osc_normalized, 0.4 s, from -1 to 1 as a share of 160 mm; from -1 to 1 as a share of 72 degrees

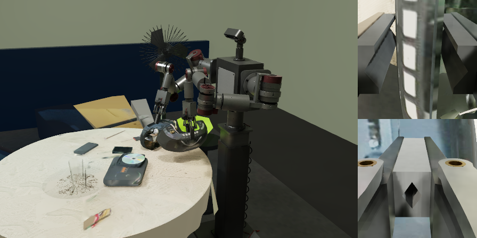R 412 -185 148, 34 19 -92, 51 -86 1, 0. L 303 124 154, 0 12 -99, 18 -98 -11, 27. Camera 930 1682 870, -32 -88 -34, -94 34 0

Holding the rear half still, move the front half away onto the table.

[0.000, 0.000, 0.000, 0.000, 0.000, 0.000, 1.00, 0.171, 0.418, 0.203, 0.088, 0.001, -0.079, 1.00]
